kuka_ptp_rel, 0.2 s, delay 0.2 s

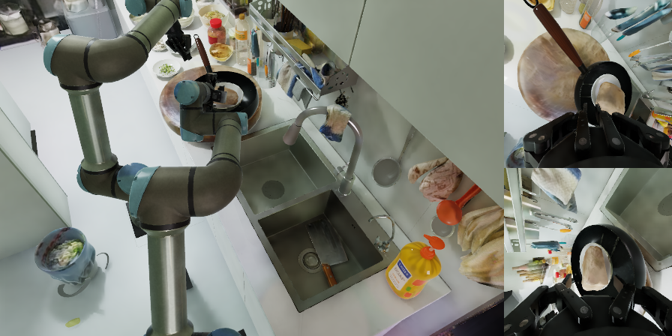R joints 155 -47 68 -161 -101 -80, 411 519 438, 55 53 -64, -46 -44 -77, 87. L joints 141 -73 76 -87 -114 197, 398 736 486, 21 -37 -91, 46 -78 42, 20. Camera -28 -479 1334, 32 53 -79, 85 -52 0

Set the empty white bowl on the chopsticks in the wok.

R: PTP_REL {A1 0.03, A2 -0.76, A3 -0.54, A4 1.31, A5 -0.03, A6 0.02}
R: GRIP(87.6)
L: GRIP(19.2)
